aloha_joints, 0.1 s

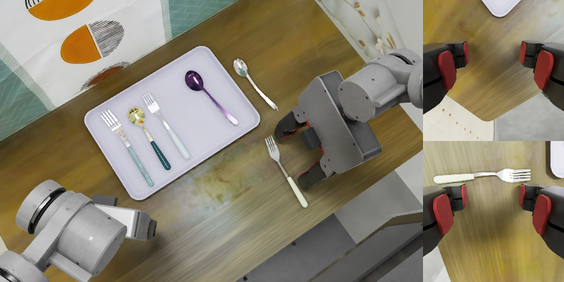R joints 50 111 103 101 -151 -32 99, 285 -164 30, 4 17 -99, 98 -18 1, 106. L joints -62 84 -146 108 30 64 -24, 372 268 97, 0 1 -100, -70 -71 -1, 106. Camera 222 128 1032, 20 -14 -97, -56 -83 0
[-1.077, 1.459, -2.542, 1.881, 0.529, 1.116, -0.416, 1.00, 0.865, 1.937, 1.798, 1.761, -2.634, -0.566, 1.736, 1.00]

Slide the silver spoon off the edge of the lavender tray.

[-1.077, 1.459, -2.542, 1.881, 0.529, 1.116, -0.416, 1.00, 0.940, 1.913, 1.793, 1.757, -2.665, -0.649, 1.753, 1.00]
